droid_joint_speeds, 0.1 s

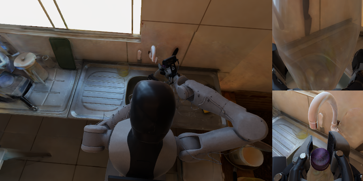R joints 85 -48 -63 -127 46 11 -10, 477 -85 358, 80 57 -18, 58 -82 0, 26. L joints 63 -86 -43 -116 82 18 -36, 457 -105 202, 82 -57 0, -57 -82 0, 120. Camera -122 36 1106, 47 2 -88, 9 -100 2

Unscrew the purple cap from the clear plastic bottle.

[0.00, 0.00, 0.00, 0.00, 0.00, 0.00, 0.00, 1.00, -0.06, -0.06, 0.00, 0.10, -0.01, -0.01, 0.02, 0.00]
